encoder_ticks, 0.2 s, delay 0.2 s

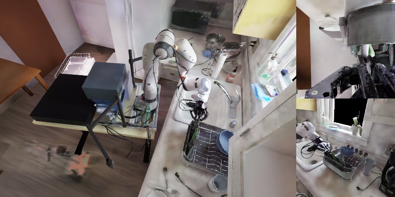R joints 0 0 -6 -147 -75 102 148, 357 -280 183, -21 -93 -31, 97 -23 2, 11. Camera 93 -809 1097, -8 61 -79, 99 13 0
2045,2044,1975,381,1194,3204,3737,11

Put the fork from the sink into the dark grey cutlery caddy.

2041,2069,1971,398,1196,3208,3733,0
